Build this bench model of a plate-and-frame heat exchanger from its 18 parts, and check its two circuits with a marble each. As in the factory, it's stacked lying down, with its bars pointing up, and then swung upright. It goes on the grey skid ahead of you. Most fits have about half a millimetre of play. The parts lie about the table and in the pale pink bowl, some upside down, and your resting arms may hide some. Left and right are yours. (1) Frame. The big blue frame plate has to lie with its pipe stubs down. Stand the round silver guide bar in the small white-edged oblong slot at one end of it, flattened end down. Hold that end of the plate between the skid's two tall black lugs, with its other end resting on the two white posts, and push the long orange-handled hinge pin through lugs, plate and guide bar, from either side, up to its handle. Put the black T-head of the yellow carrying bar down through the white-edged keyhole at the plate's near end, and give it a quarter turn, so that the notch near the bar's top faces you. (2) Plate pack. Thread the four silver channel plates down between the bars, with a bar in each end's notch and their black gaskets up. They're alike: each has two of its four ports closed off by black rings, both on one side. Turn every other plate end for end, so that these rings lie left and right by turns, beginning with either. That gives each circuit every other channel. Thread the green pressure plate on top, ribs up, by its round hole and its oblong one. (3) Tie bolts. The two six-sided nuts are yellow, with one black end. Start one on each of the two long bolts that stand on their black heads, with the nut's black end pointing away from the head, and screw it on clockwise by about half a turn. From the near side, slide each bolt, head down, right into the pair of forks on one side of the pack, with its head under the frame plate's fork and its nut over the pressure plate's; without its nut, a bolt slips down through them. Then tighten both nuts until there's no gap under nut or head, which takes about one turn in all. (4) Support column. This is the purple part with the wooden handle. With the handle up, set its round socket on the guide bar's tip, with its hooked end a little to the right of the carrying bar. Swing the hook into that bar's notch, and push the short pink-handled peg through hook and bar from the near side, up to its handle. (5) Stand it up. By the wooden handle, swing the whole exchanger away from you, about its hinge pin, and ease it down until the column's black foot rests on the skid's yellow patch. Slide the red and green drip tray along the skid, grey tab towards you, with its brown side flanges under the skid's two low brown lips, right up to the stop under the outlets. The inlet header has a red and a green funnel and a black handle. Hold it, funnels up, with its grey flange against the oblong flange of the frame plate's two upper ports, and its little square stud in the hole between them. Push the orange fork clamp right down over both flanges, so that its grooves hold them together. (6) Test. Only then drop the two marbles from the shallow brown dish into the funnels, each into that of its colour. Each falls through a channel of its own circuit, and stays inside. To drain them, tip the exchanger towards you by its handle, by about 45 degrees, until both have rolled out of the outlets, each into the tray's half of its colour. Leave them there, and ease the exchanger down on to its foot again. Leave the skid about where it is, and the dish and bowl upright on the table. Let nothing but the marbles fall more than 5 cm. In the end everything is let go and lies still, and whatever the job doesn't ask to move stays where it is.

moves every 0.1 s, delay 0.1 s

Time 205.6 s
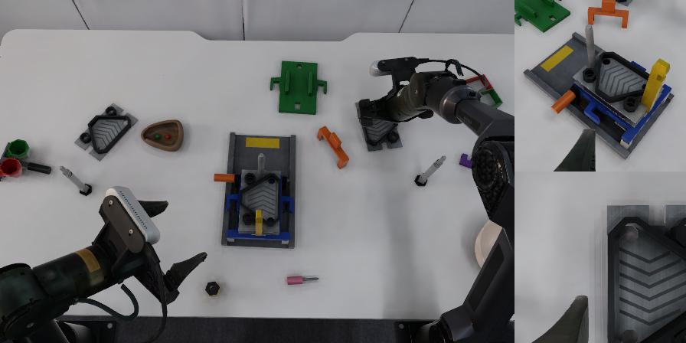C567 R570701371495594533599500515099 L473652292563560549564497423093

hold
hold
R500509505
R501517509
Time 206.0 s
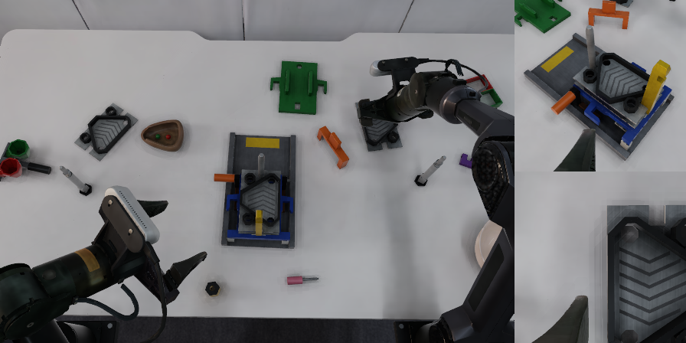C567 R570701371495594533599499515099 L473652292563560550564497423093

R501519509
R500522506
R500521504
R500519504
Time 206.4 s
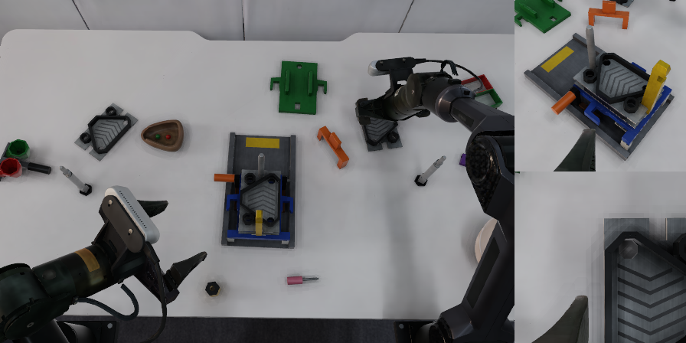C567 R570706374495594534599499515099 L473652292563560550564497423093

R500515503
R500513502
R499513502
R499514501
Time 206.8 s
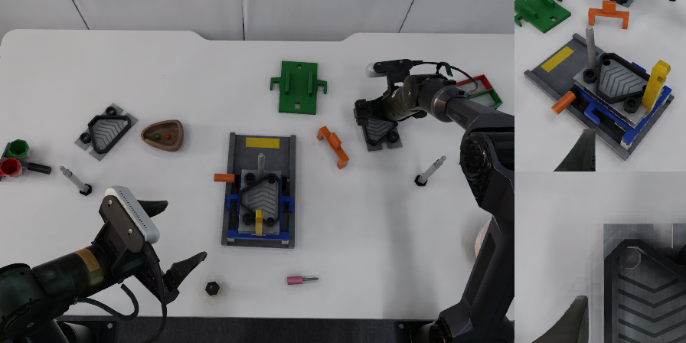C567 R570709376495594534599499515099 L473652292563560550564497423093

R499515501
R499514501
R499511500
R499508499
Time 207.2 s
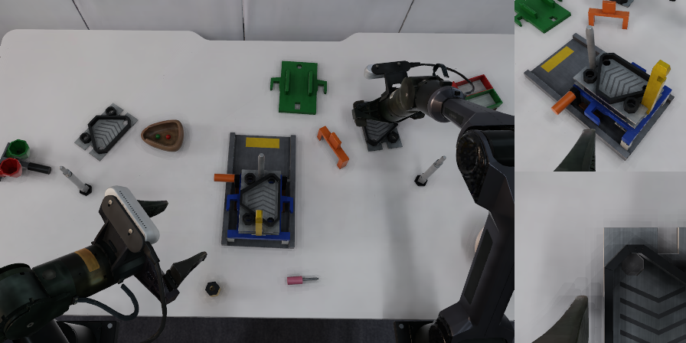C567 R570711376495594534599499515099 L473652292563560550564497423093

R500507499
R500507498
R499507498
R499505498
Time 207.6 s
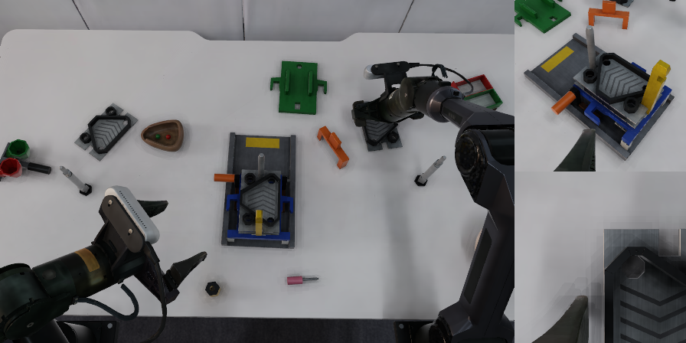C567 R570712376495594534599499515099 L473652292563560550564497423093

R500503498
hold
hold
R500501500500500499460
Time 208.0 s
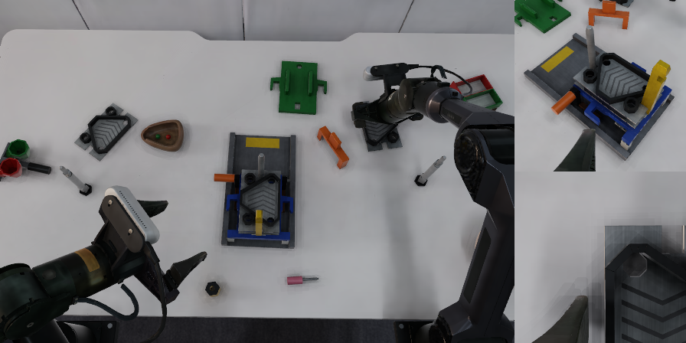C567 R570713376495594533599500515099 L473652292563560550564497423093

R500501500500500499460
R500501500500500500460
R501500500500500500460
R500500499500500500460
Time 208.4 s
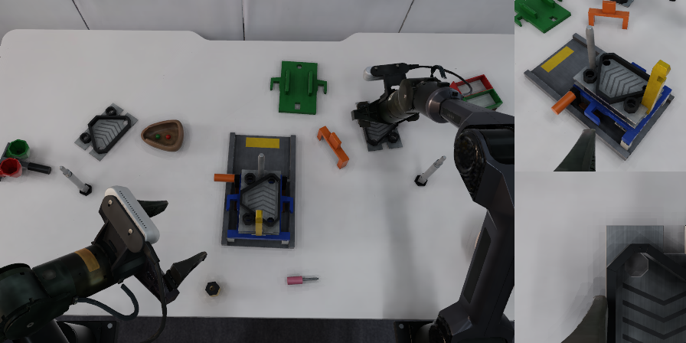C567 R570713376496594533599499515079 L473652292563560550564497423093

R499500500500500500460
R500500500
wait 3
R499488499
R500475499
R498462499501500500490
R497450500503500500490
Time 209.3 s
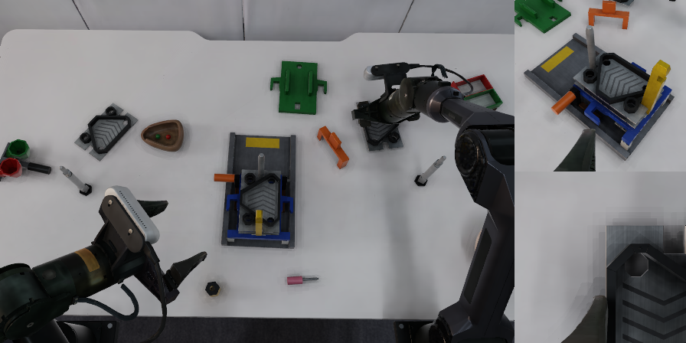C567 R570710376496594532599499515079 L473652292563560550564497423093

R488438500506500501490
R479431498508500501490
R470429492509500502490
R465432486508500503490
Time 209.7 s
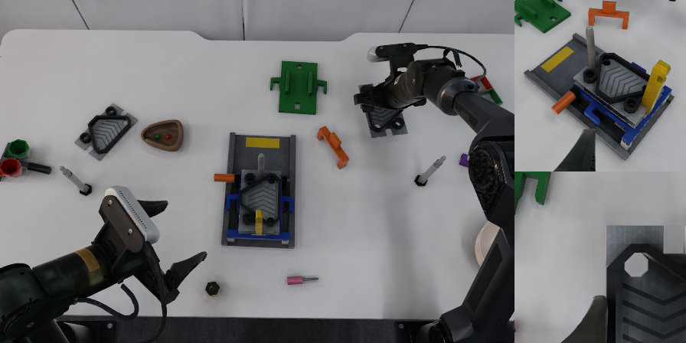C567 R565690377495591541599499515079 L473652292563560550564497423093

R461439478506500503490
R458444473505500504490
R455450467503501504490
R453455464502501505490
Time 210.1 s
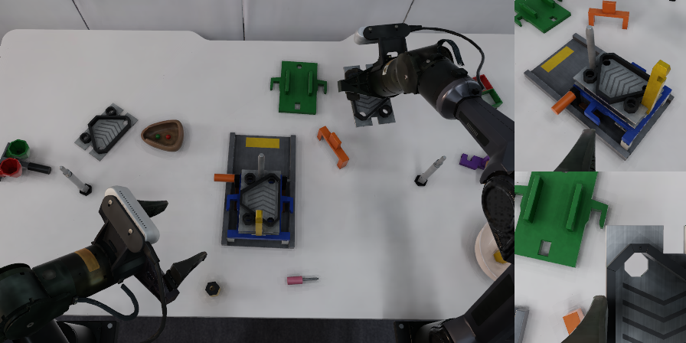C567 R551671370490588547599503515079 L473652292563560550564497423093

R458466464500502504490
R464475467499502503490
R468481469498503503490
R479487476498502502490
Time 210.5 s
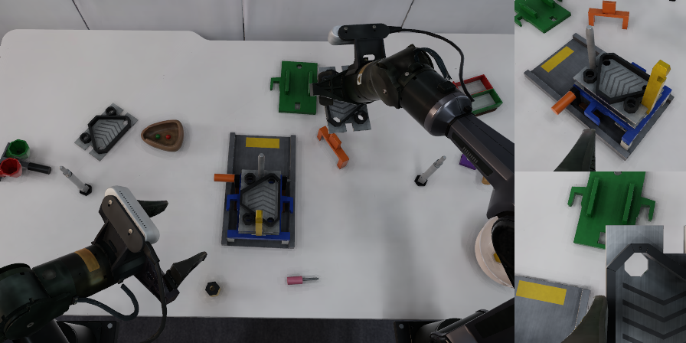C567 R537662360487587548599507514079 L473652292563560550564497423093

R479491476498503501490
R476494473497503501490
R471495469497503501490
R478494476497503500490
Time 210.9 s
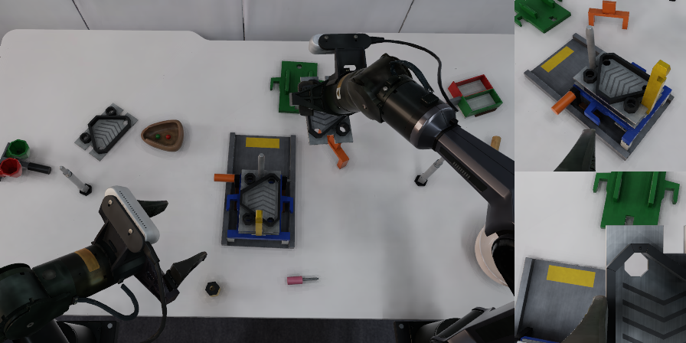C567 R528661353487588545599509512079 L473652292563560550564497423093

R479498476497503499490
R478501474497504498490
R472502472497505498490
R479502478497504499490
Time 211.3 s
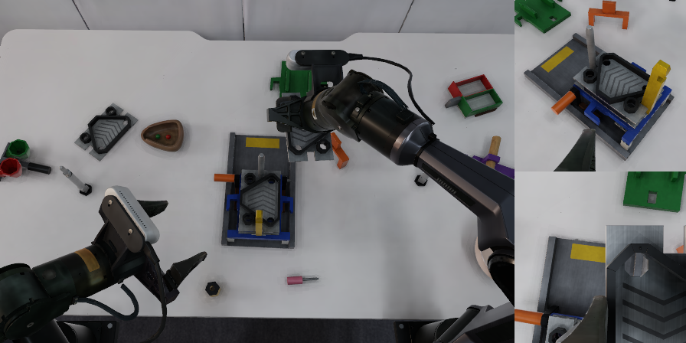C567 R519661344489590543599508509079 L473652292563560550564497423093

R480506478497504498490
R478508477498505497490
R476510475498505496490
R480507479499505496490
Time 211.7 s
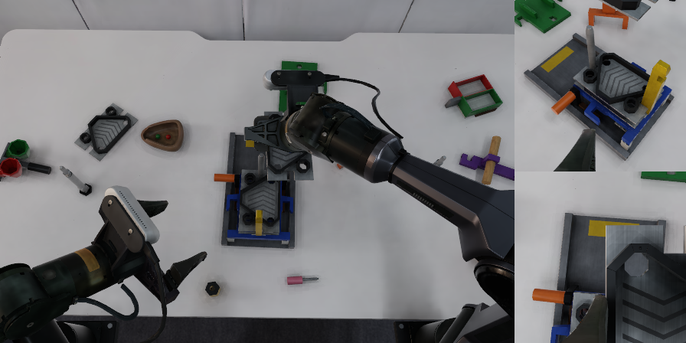C567 R511665336492591540600506505079 L473652292563560550564497423093

R485504482500504496490
R489502484501504496490
R490501485501504497490
R492500487501504497490
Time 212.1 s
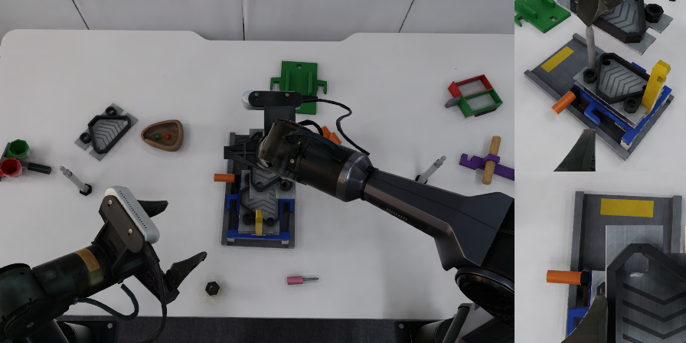C567 R505668330496591540600503502079 L473652292563560550564497423093

R494499489501504497490
R496498492501503497490
R498499493501503498490
R498498494501502498490
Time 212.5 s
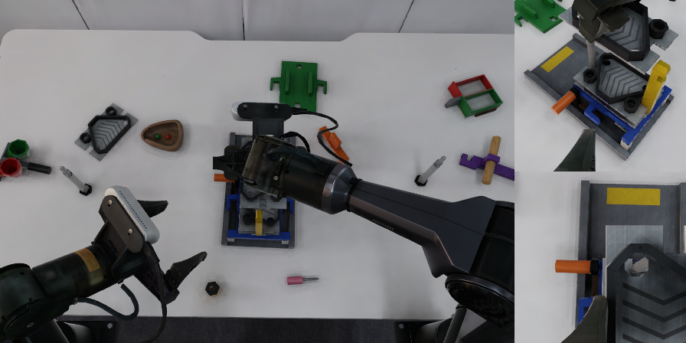C567 R503669327498591541600502499079 L473652292563560550564497423093

R498498494501502498490
R498499493501502497490
R500498495501502497490
R501497498
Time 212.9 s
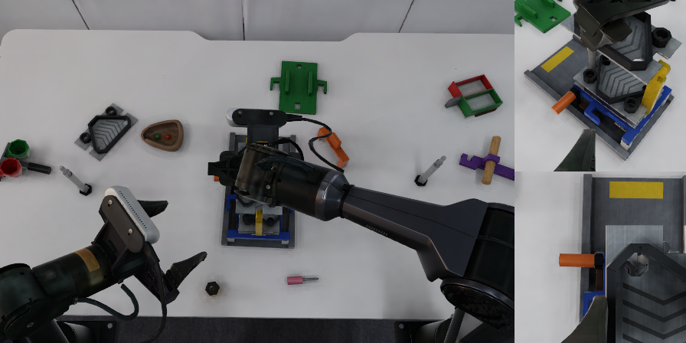C567 R501669325499591541600501498079 L473652292563560550564497423093

R503496500
R503496501
R503496500
R503496500
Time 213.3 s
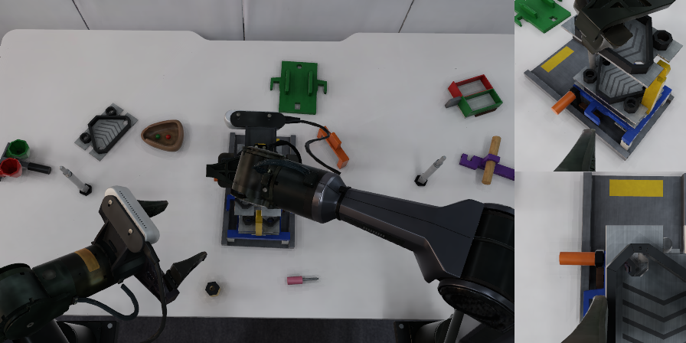C567 R501669325500591541600501498079 L473652292563560550564497423093

R503496500
R502497500
hold
hold
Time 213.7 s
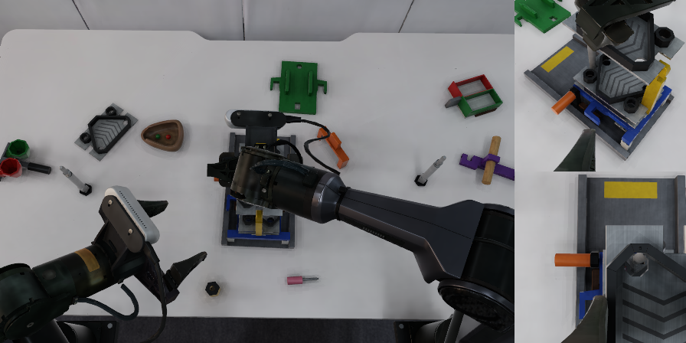C567 R502669325502591542600499497079 L473652292563560550564497423093

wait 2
R499504501499500501490
R498508501498500501490
R498512501497500501490
R499515500496500500490
R498515500496500501490
R498514500497500501490
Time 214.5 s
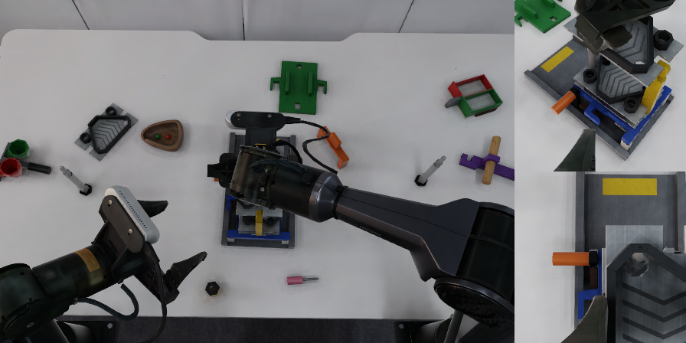C567 R502671325503592540600499496079 L473652292563560550564497423093

R498514500497499501490
R499514499
R500514499
R500514498
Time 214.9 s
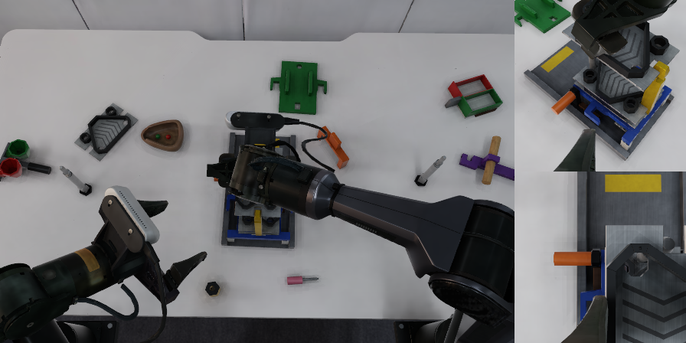C567 R501673325502592539600500496079 L473652292563560550564497423093

R500514498
R501512498
R501510499
R501508499
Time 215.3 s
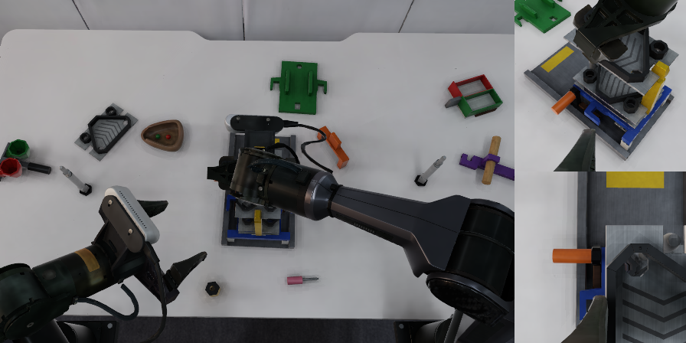C567 R501674325502592539600500497079 L473652292563560550564497423093

R501508499
R501508499
R501508499
R500506499
R500504499
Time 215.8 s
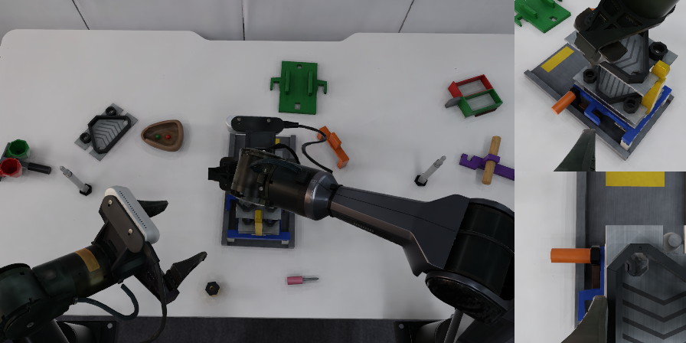C567 R501676325502592538600500497079 L473652292563560550564497423093

R500502499
hold
hold
hold
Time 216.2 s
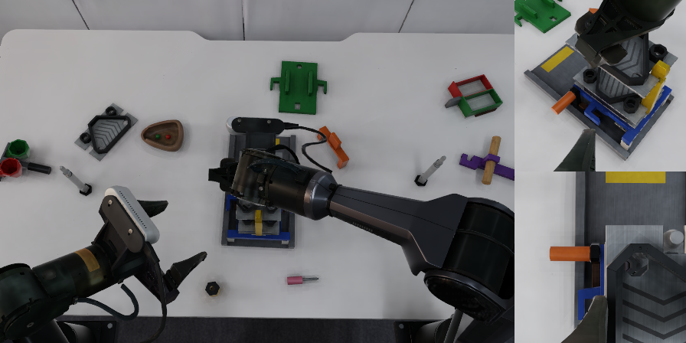C567 R501676325501593538600500497079 L473652292563560550564497423093

hold
R500508499498500500490
R500517499496500499490
R500523498496500499490
R500526498497500500490
R500525499
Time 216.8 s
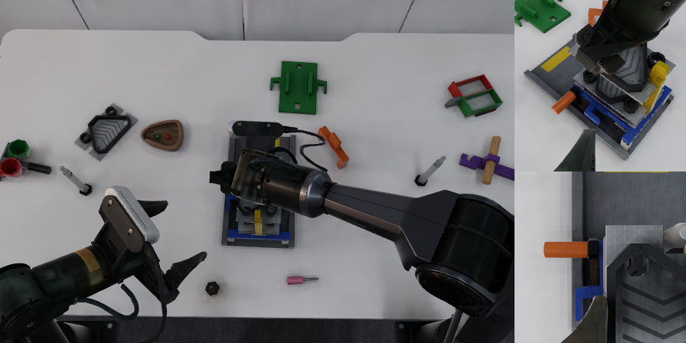C567 R502683324502594534600499497079 L473652292563560550564497423093

R499522500
R500516501
R500513502
R500510502
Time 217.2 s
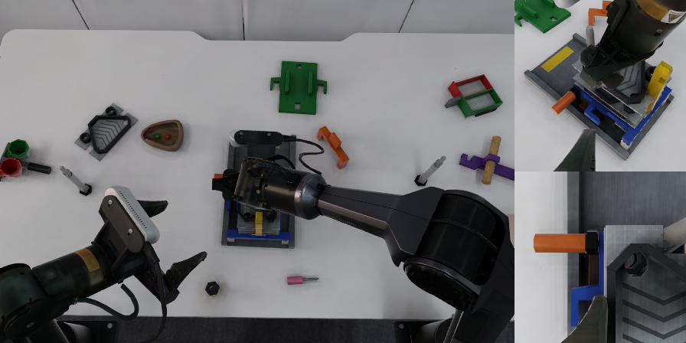C567 R502689324501595533600500496079 L473652292563560550564497423093

R500510502
R501508501
R501507501
R500507501
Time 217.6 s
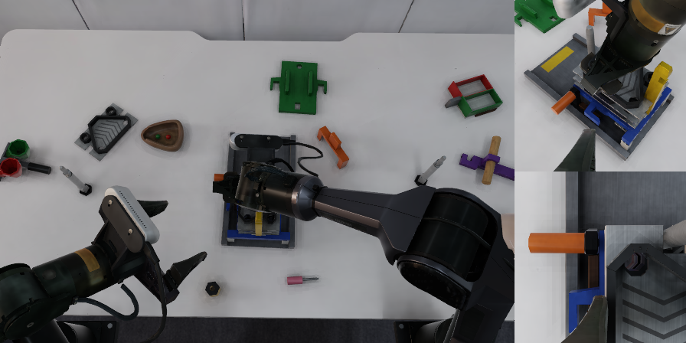C567 R502692324501594533600500496079 L473652292563560550564497423093

R500508501
R500506501
R501503501
R501502501
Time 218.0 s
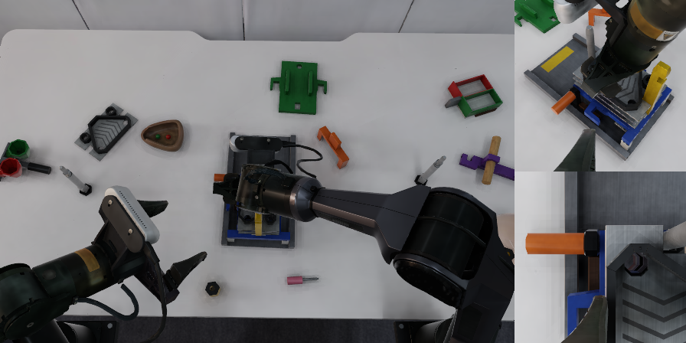C567 R502694324501594533600500496079 L473652292563560550564497423093

R501502501
R501502501
R501502500
hold
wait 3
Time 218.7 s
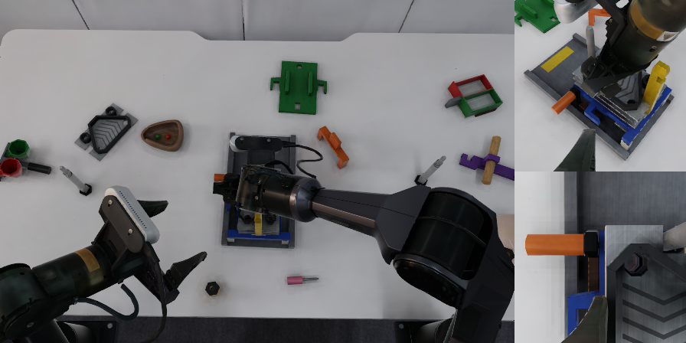C567 R502694324501594534600500496079 L473652292563560550564497423093

R500501500499499499515
R500501500499499499515
R500501500499499499513
hold
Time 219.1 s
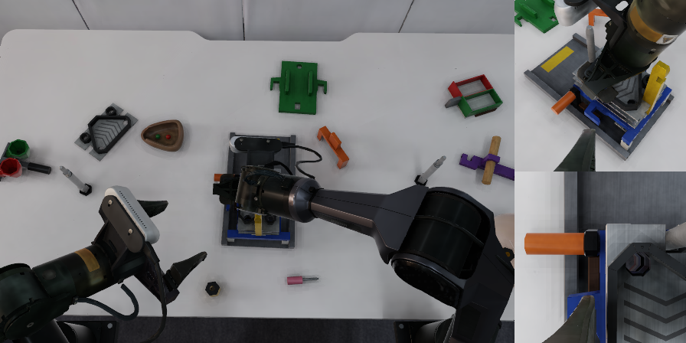C567 R502695324502594533600499496093 L473652292563560550564497423093

R500498500
R500498500
R500498500
R499498500
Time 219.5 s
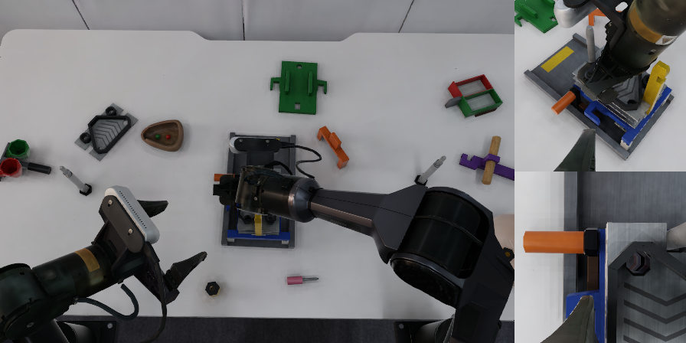C567 R502695324502594533600499497093 L473652292563560550564497423093

R499498500
R499498501
R500498501
hold
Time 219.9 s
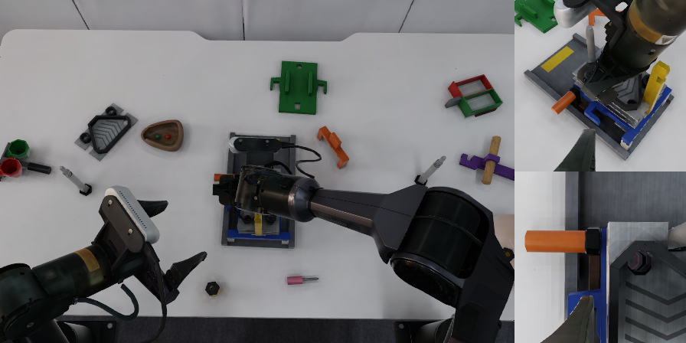C567 R501695324501594533600500497093 L473652292563560550564497423093

hold
hold
hold
hold
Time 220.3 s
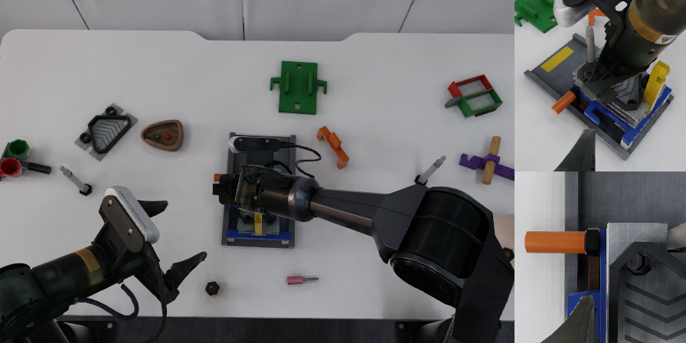C567 R501694324502594533600499497093 L473652292563560550564497423093

R499489496 L499500514500497504506
R499479492 L497500529499494508506
R500473490 L495498540499493511500
R498471489 L493501543497493513500
R498474490 L492503542496494513500
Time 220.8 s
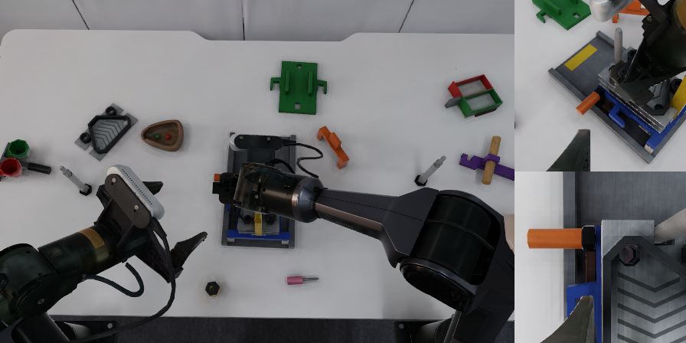C567 R502688322503594533600499496093 L471651303553565554570503428099

R498476490 L488506541495495512500
R499476491 L486507540495495511500
R499476491 L485508540495495511500
R502474490500496502500 L483509538494496510500
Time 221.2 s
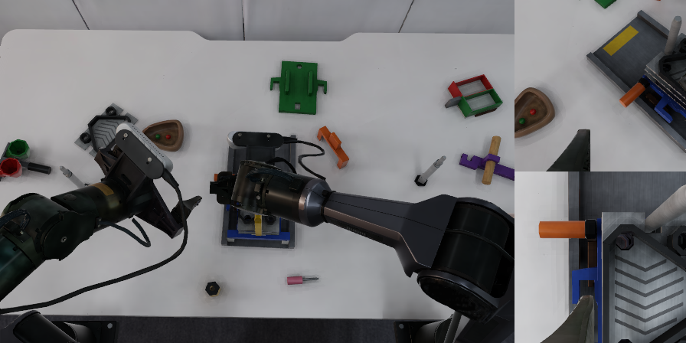C567 R502681320503594533600499496093 L466653317540575553574508433099

R506472490500492504500 L480510538494496509500
R508472490500490506500 L478512537494497509500
R514476489501487506500 L478513535494497507500
R517480489501486507500 L476513534493497506500
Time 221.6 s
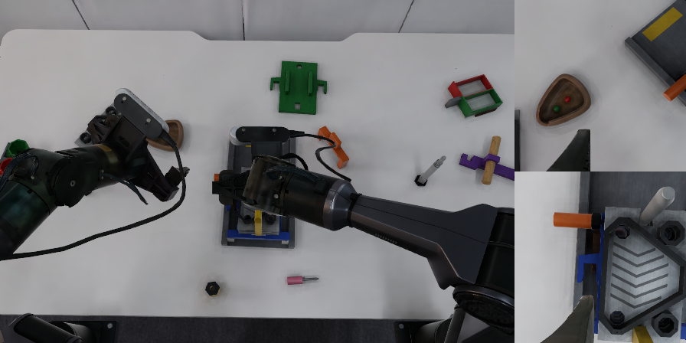C567 R504671316495594532600504505093 L459657329530581550577511437099

R517482490502485507500 L475514533493497506500
R515483490504485508500 L474515531493498505500
R515484490505485508500 L473516529493498504500
R515485490505486509500 L472516528493498503500
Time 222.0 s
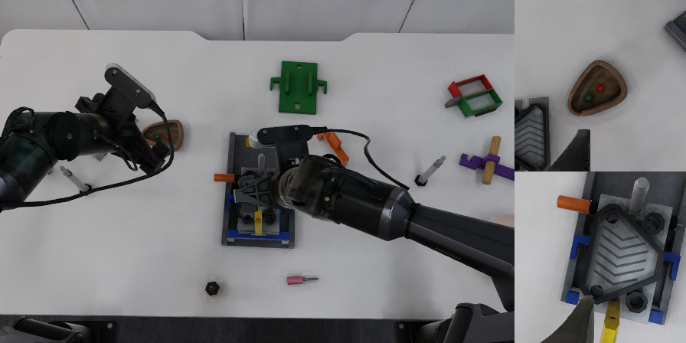C567 R510665313483593533597510521093 L450661340523586546579511439099

R515486490506486509500 L472517526493498503500
R514487490508487508500 L470518525493498502500
R514488490509487508500 L470519524493499502500
R514489491510487508500 L469520522493499501500
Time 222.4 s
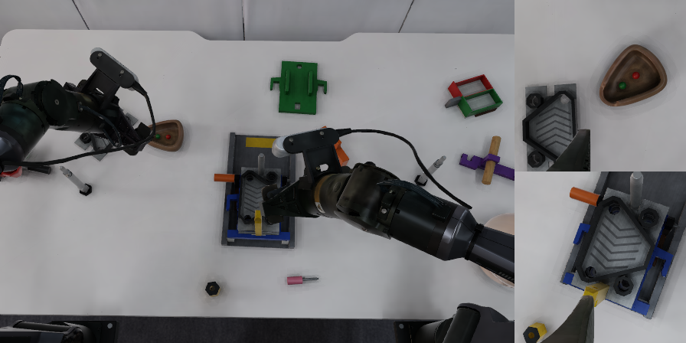C567 R516660310471589535592516535093 L439667349519589541580510441099

R515490491511488508500 L469521520493499500500
R514491491511488507500 L469522519494499500500
R514492491512489507500 L469523517494499500500
R513492491513489507500 L469524516494499499500
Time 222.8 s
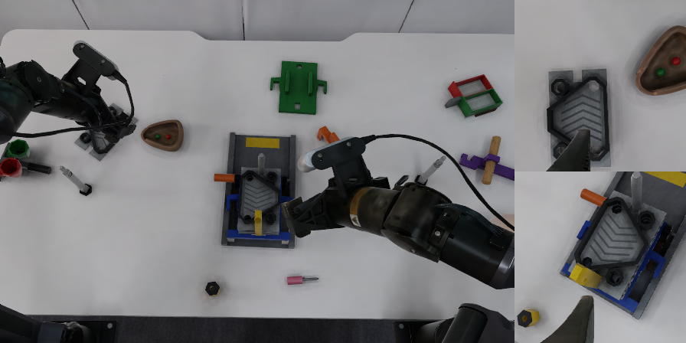C567 R522657307460583540586518548093 L428674356518592536581507442099

R513492491513490507500 L470525515494499499500
R513493491515491506500 L471528514495499498500
R514494491516491505500 L472530513495500498500
R512495492515492505500 L475529511496500498500
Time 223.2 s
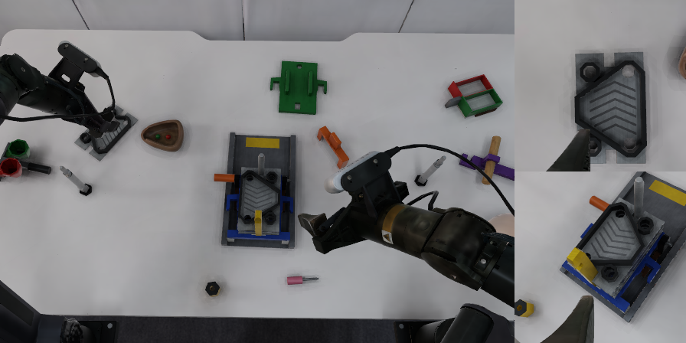C567 R528655303451574546579516559093 L418683361518593531583503444099

R513496493516493504500 L482528510497500498500
R511496493515494504500 L489525509498500498500
R509497494514495504500 L493522509
R507497496512495503500 L495517509
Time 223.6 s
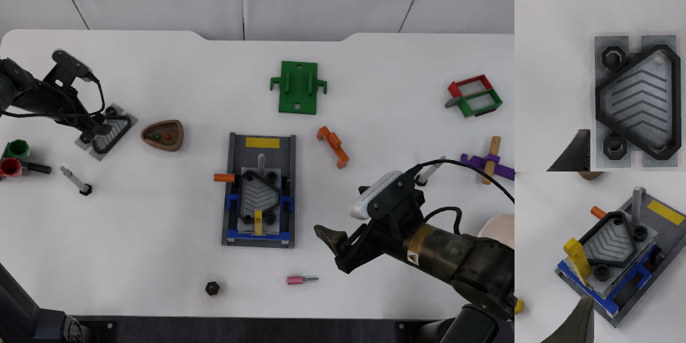C567 R532654300445565553574509566093 L413692363520594528583500444099

R503498499509497502500 L498514508
R500498500505498502500 L501512507
R498498500503499502500 L502510506
R498498500 L503509506
